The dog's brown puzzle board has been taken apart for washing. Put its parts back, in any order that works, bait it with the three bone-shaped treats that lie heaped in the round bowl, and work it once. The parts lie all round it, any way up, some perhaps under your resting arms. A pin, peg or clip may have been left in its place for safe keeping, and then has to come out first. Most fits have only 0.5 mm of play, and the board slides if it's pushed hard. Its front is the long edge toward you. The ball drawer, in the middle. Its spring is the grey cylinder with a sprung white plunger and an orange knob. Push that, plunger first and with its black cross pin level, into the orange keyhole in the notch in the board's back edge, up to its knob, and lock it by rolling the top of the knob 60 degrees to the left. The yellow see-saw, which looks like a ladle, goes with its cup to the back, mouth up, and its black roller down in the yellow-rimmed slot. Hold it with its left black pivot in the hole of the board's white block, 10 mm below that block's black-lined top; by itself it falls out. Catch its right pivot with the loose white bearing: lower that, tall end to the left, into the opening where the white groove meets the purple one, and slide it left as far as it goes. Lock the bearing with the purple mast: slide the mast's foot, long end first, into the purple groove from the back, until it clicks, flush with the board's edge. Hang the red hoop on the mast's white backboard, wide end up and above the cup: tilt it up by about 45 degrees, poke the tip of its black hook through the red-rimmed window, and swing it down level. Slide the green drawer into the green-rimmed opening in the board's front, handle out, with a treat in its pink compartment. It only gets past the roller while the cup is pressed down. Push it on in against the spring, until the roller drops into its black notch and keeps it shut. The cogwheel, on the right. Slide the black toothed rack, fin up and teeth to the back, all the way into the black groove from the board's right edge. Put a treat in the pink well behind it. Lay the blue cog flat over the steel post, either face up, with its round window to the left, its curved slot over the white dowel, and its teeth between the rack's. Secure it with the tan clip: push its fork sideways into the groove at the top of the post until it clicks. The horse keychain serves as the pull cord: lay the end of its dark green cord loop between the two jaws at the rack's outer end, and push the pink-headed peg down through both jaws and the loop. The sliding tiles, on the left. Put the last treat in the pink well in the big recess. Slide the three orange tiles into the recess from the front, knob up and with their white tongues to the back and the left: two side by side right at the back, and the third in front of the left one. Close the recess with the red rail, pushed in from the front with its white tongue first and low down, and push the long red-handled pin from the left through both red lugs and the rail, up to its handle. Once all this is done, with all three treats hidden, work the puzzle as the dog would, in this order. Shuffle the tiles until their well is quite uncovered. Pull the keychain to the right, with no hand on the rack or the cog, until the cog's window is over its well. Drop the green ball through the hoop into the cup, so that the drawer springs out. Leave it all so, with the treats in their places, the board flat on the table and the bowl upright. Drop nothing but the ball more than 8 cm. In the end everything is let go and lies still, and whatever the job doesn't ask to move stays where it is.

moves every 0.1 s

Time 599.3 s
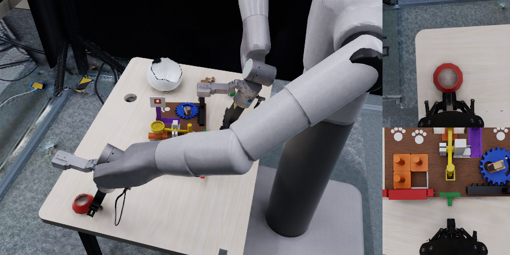C547 R526736469464593501503501600000e549631535 L431744405462592512529500596009e518642372

L501501500500500500490
L501501500500500500494
L501501500500500500494
L501501500500500500494
hold
L502501500
L502501500
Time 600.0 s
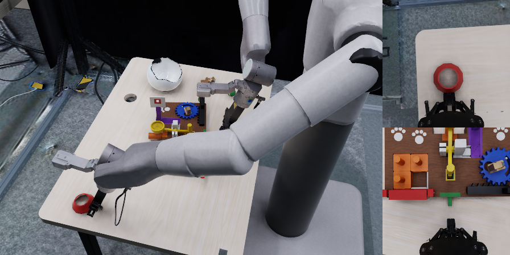C547 R526736469464593501503501600000e549631536 L430744405461591512529500596007e518642372

L502501499
hold
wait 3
R504491505494497505514 L502489501
R509481510488495510507 L504476503
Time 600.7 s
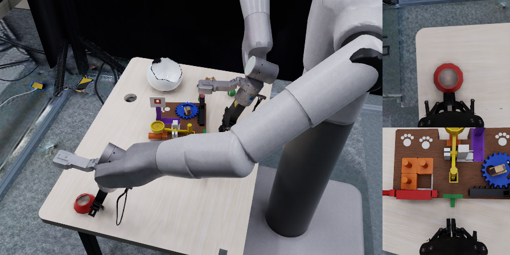C547 R526733469458591493499507600005e551630539 L432742404462592511528500596007e519641369

R513482518489496508506 L511474513506503501494
R509485517491497507500 L519479522511506502494
R506486514492497507500e533498535 L526485522511506501494
R506488515492497507500e538500536 L527486523511506501494
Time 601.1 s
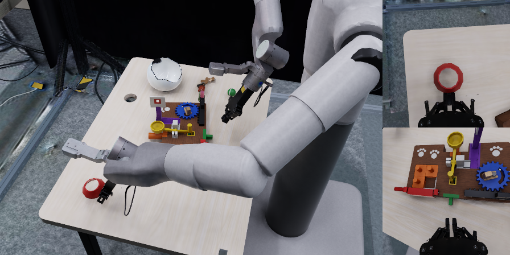C547 R528726473448582478490520597006e560626552 L440734412462589526535488593008e523639358

R509490515491498506500 L527486524511506501494
R509490515491498506500 L528487523511506501494
R506494511495499503500e529499519 L517492514507504500494
R504494512495499503507e533500519 L517492514506504500494e511503490
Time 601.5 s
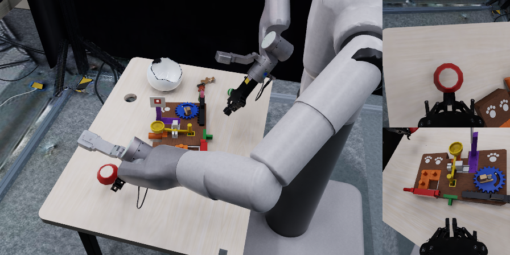C547 R529721477442574467484530594007e572624562 L449730420463584539541477588008e528638350

R505491510492497505507 L521489520509505501494e513503487
R507491515492497506505 L528488525512506501494
R505495512496499504500e529499512 L517494513506503501494
R504496513495500504500e531500511 L517493513506503501494
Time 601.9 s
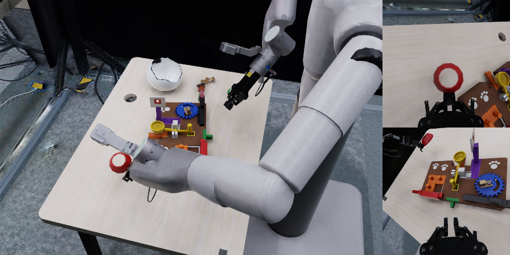C547 R530717479438565457477537590012e583623568 L457726427465579551547468582008e532638346

R505493511492498505500 L522489520509505501494
R506493516492497506500 L528489523511507501494
R505492515492497507506 L528490523511506501494
R505493516492498507506e527497506 L528492522511506501494
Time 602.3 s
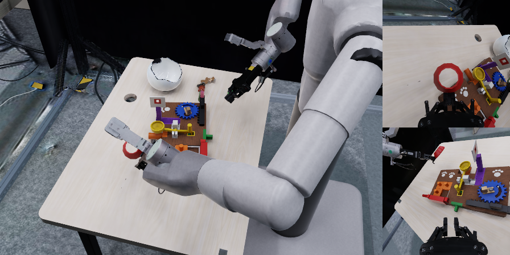C547 R531712483434552445467546583016e592621571 L467722436468569565554456572008e535638343

R505493515492497506500e526499505 L529492523511506501494
R505494516491497506500 L529493522510506501494
R504494515491497507500 L530493524511507501494
R504495515492498507500 L529494523511507501494e510510499
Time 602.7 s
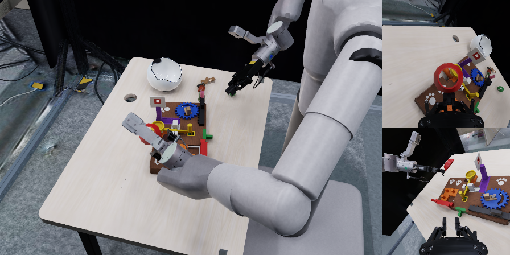C547 R532707487433536435457552574018e598621572 L478718445474557578561447559008e538639342

R504494514492497507500 L529495523510506501494e510512501
R504494514492497507500 L529494525511506500494
R503495514492497507500 L529494525511506500494
R503499508495498503500 L528495524511506501494
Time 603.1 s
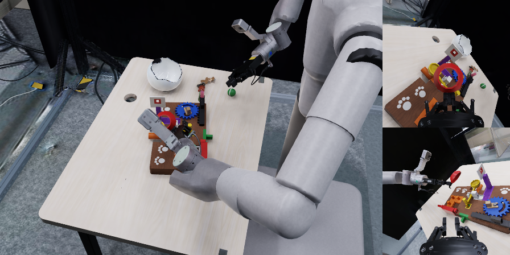C547 R533704491433521429448555566018e600622572 L488716454479546587565440547008e541643342

R502503503 L530496524511506501494
R501502499 L528498523511506501494
R501502500 L528498523511506501494
L529499524511506501494
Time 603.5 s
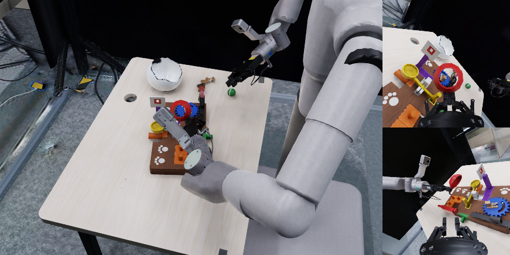C547 R533704492433520429448555565018e599622571 L501714464487529595570435529008e542649346

R502501500 L529498523510506500494
R502501500 L528499523510506500494
R502501500 L528498524511506501494e509522518
R502501500 L528499524511506501494e510522519
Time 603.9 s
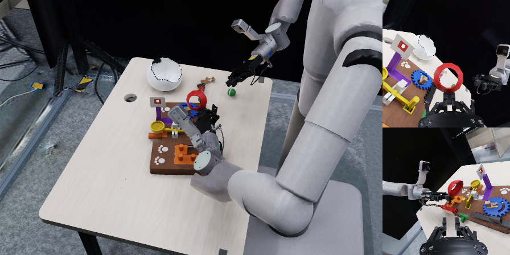C547 R533704492433520429448555565018e599622571 L512713473496514599573432512008e544656352

R502501500 L527499524511506501494
R502501500 L527499524511506501494
L526500522510505500494
L517501514506503500494
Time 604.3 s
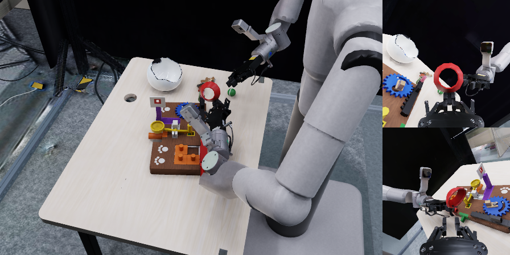C547 R533704492433520429448556565018e599623571 L522712482503499600574432497008e547663359

R500495504495498505500 L506501506
R499489509489495510500
R495496503493497507500
R493503494
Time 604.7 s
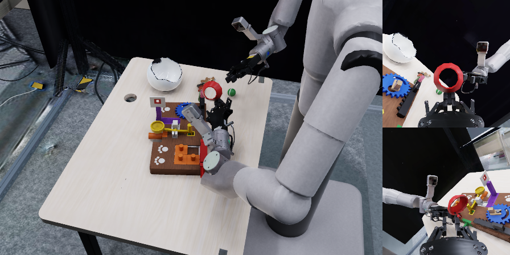C547 R532702494434508425441557557018e598626570 L523712482503498600573432496008e547664361

R493501489
R493499491e500506498
R494499493e501505498
R496500494
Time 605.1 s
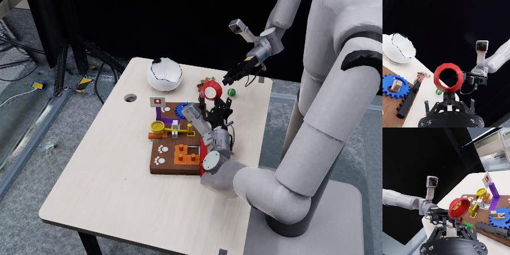C547 R529701491435507425441556557018e597628569 L523712482504498600574432496008e547664361

R497501494
R496500494499499501500
R496499495
R496500496
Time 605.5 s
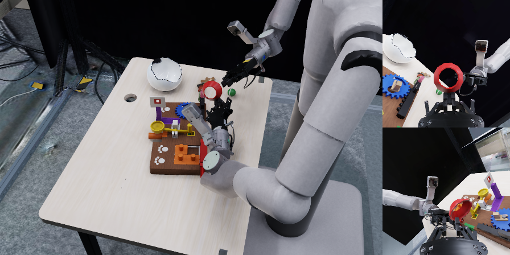C547 R528702489435507424440557556018e596629569 L523712482504498600574432496008e547664361

R498500497
R498500498
hold
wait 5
R495500494
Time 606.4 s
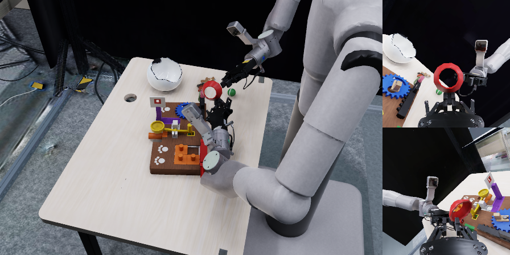C547 R528702489435507424440557556018e596629568 L523712482504498600574432496008e547664361

R491500490499500501500
R492499491
R493500493498499501500
R494501493
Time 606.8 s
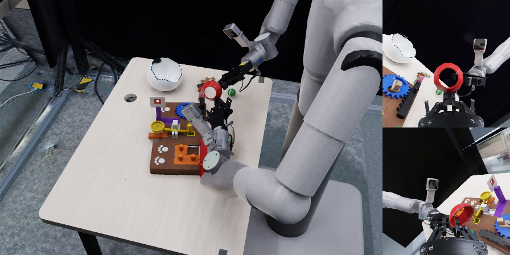C547 R524702485435504424439557555018e593631567 L523712482504498600574432496008e547664361

R494501492
R496501494
R498500497
R497500497
